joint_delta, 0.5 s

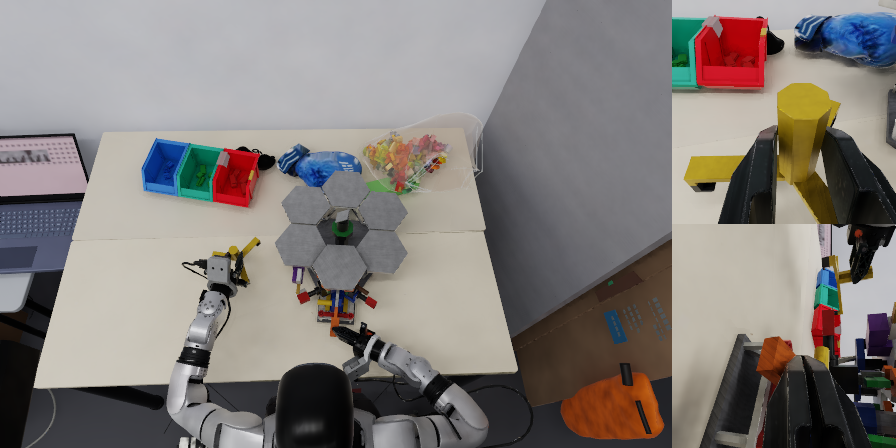R joints -12 -61 34 -23 -33 -16 2, 241 -38 76, 48 84 -25, 27 13 95, 0. L joints -34 52 -13 5 -55 23 1, 422 213 119, 96 -18 -24, -18 -98 2, 22. Camera -16 -21 1102, 47 -2 -88, -1 -100 1

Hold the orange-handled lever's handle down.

L520483474554535469480478
